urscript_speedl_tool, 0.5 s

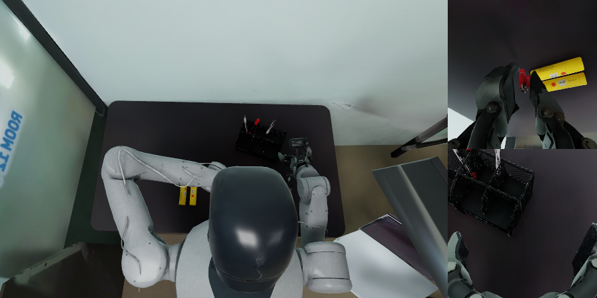R 295 1114 416, -10 59 80, 99 1 12, 121. L -41 1172 276, 0 99 12, -48 11 -87, 10. Camera 1310, -1 93 36, 100 1 0

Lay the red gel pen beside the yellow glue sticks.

speedl(in_tool([0.000, 0.000, 0.000, 0.00, 0.00, 0.00]), a=5) # right
rq_move(0) # right
speedl(in_tool([-0.038, 0.054, 0.062, 0.25, -0.31, 1.45]), a=5) # left
rq_move(255) # left
